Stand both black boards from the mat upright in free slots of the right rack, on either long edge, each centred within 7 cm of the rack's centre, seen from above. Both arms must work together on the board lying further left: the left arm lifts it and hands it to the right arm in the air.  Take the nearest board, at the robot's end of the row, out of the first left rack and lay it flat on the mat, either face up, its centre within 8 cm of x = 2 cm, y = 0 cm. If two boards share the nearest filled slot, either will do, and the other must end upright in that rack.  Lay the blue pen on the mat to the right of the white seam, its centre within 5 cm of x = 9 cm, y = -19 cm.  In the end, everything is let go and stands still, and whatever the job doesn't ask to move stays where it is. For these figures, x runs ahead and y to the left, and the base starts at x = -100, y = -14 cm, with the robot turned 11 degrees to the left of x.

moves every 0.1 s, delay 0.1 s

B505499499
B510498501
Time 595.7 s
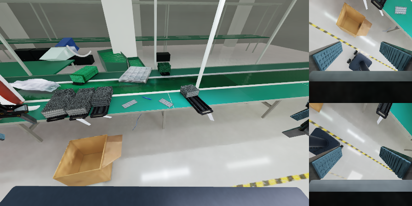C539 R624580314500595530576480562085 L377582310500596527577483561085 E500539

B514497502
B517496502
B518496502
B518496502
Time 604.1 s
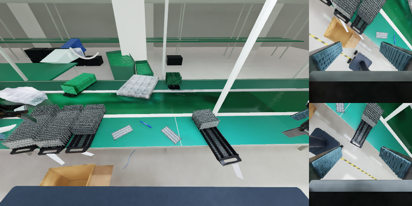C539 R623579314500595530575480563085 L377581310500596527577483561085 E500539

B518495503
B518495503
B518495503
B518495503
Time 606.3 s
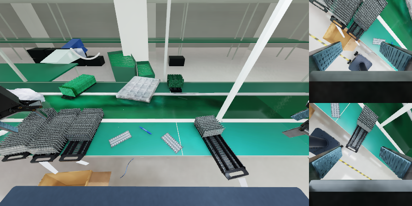C539 R624581313500595530576480562085 L378586319496597524576487563085 E500539

L520537554497499506500
L528550555496500505500
L538561552496502504500
L547570546496503503500
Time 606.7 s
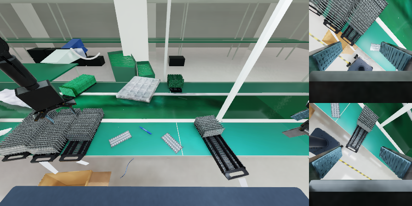C539 R624581313500595530576480562085 L388605345487597519575497566085 E500539

L555579537496504502500
L562584526496506501500
L567583514496506499500
L566579502497505498500
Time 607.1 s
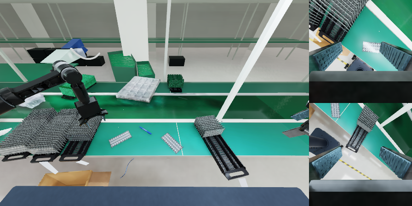C539 R624581313500595530576480562085 L412638360486598515579502562085 E500539

L561570495497505498500
L553557489497505497500
L541542489498504497500
L524524492
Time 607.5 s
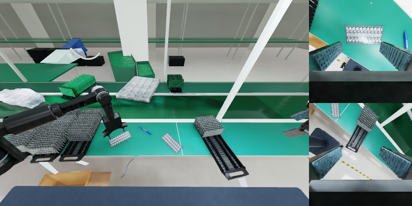C539 R624581313500595530576480562085 L433663359490599512582501557085 E500539

L509509496
L502502500
hold
hold
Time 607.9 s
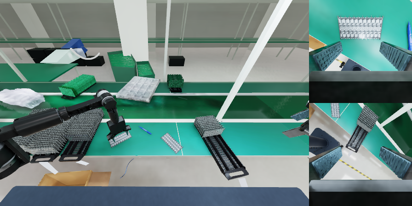C539 R624581313500595530576480562085 L439669357491599512583501556085 E500539

hold
L499502503
L496507513
L491513524499500499500
L487518531
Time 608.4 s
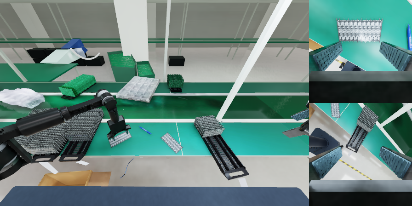C539 R624581313500595530576480562085 L438671361492599512583501555085 E500539

L481522536
L477524536
L474524533
L475522527
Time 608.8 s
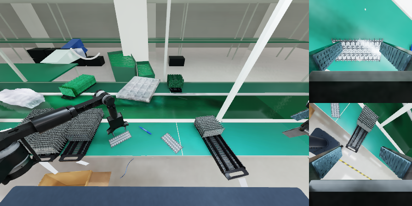C539 R624581313500595530576480562085 L430679375492599511583500555085 E500539

L480517519
L488510511501500501500
L496504504
hold
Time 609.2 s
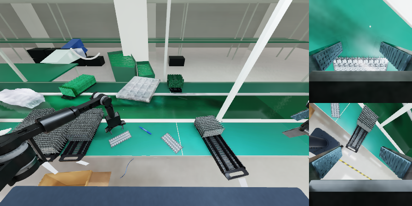C539 R624581313500595530576480562085 L422687383491599512583501556085 E500539

hold
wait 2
L500502500
L501504500
L501504500501500501500
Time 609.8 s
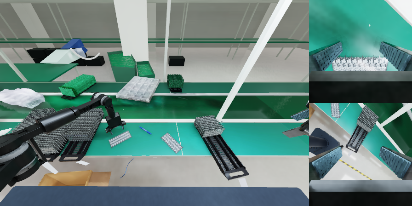C539 R624581313500595530576480562085 L422687383492599512583501555085 E500539

L500503501
L500503501
L501503500501501500500
L500503500
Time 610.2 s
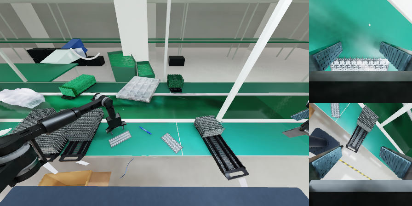C539 R624581313500595530576480562085 L422689383491599513583501555085 E500539

L500503500
L500502501501500501500
hold
L500501499
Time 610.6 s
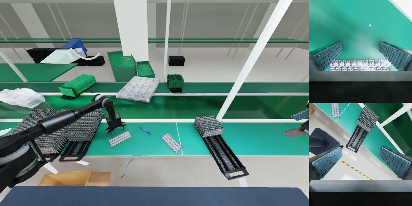C539 R624581313500595530576480562085 L422690384490598514584501555085 E500539

L500502499
L501501499
L501501498
L501502498
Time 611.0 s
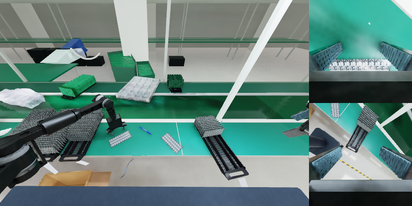C539 R624581313500595530576480562085 L423690383490598514584501555085 E500539

L501502499
L501501499
L501501498
L500501498
